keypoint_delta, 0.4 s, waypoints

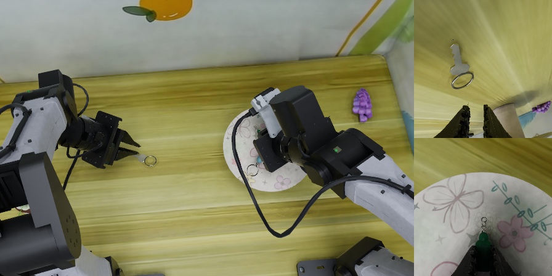R 113 722 285, -30 84 46, 84 0 54, 13. L -154 777 282, 59 80 7, 33 -33 89, 14. Camera 834, 0 93 36, 100 0 0

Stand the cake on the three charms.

R500500500488500493512500507 L471461473510496558422546449
